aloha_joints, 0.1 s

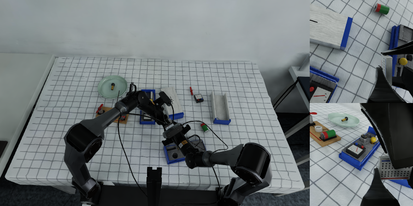R joints 58 94 -26 40 -50 -32, 285 -36 110, 83 44 -34, 53 -82 24, 44. L joints -33 101 -79 -34 54 40, 294 -17 144, 1 -56 -83, -85 -45 29, 32. Camera -133 21 928, 55 2 -83, 5 -100 1
[-0.577, 1.765, -1.378, -0.600, 0.949, 0.693, 0.32, 1.016, 1.636, -0.455, 0.698, -0.864, -0.552, 0.44]

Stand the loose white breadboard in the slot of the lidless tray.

[-0.586, 1.780, -1.359, -0.608, 0.912, 0.695, 0.31, 1.016, 1.636, -0.455, 0.698, -0.864, -0.552, 0.37]
